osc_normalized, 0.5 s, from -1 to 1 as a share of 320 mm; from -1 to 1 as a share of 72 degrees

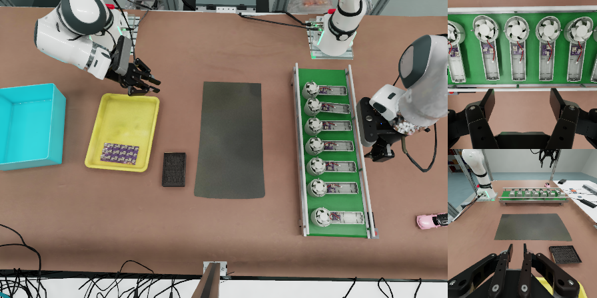R 387 -214 238, 1 75 -66, 100 -2 0, 29. L 608 450 295, 1 0 -100, -100 3 -1, 72. Camera 885 23 1039, -32 0 -95, -2 100 1

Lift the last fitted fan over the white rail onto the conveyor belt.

[0.000, 0.000, 0.000, 0.000, 0.000, 0.000, 0.34, 0.000, -0.002, 0.000, 0.000, 0.001, 0.000, -0.62]
